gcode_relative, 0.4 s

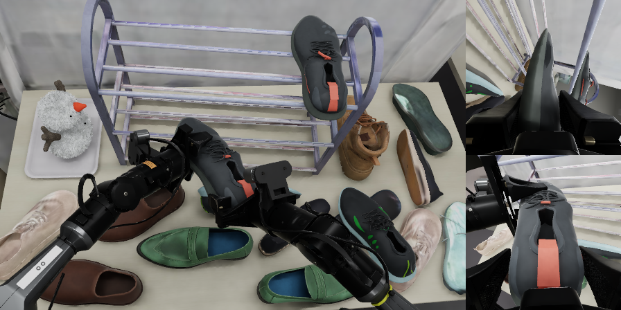R 249 -72 352, 59 48 -65, 33 -88 -34, 93. L 365 -11 327, 62 -67 -40, 37 -19 91, 46. Camera -3 6 1046, 43 -10 -90, -5 -99 9

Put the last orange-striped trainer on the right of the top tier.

T1 G91 G1 X0.4 Y-0.2 Z0.9 A0.0 B-0.1 C-0.2 S51.7
T2 G91 G1 X0.0 Y0.0 Z0.0 A0.0 B0.0 C0.0 S0.0
